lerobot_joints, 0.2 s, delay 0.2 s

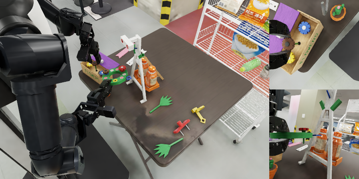R joints 19 -28 55 -95 -91 -33 21, 304 -21 8, 88 46 -12, 0 -26 -97, 16. L joints -50 52 -94 -112 -44 24 -71, 342 205 -48, 11 12 -99, -64 77 2, 35. Camera -38 -644 820, 39 49 -78, 78 -63 0
{"right_j1.pos": 19.0, "right_j2.pos": -27.9, "right_j3.pos": 54.8, "right_j4.pos": -95.1, "right_j5.pos": -90.5, "right_j6.pos": -32.6, "right_j7.pos": 21.1, "right_grip.pos": 17, "left_j1.pos": -50.2, "left_j2.pos": 52.2, "left_j3.pos": -94.4, "left_j4.pos": -112.5, "left_j5.pos": -43.7, "left_j6.pos": 24.3, "left_j7.pos": -71.1, "left_grip.pos": 38}

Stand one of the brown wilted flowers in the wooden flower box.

{"right_j1.pos": 19.0, "right_j2.pos": -27.9, "right_j3.pos": 54.8, "right_j4.pos": -95.1, "right_j5.pos": -90.5, "right_j6.pos": -32.6, "right_j7.pos": 21.1, "right_grip.pos": 0, "left_j1.pos": -49.9, "left_j2.pos": 51.1, "left_j3.pos": -94.6, "left_j4.pos": -110.6, "left_j5.pos": -43.6, "left_j6.pos": 24.0, "left_j7.pos": -70.7, "left_grip.pos": 0}
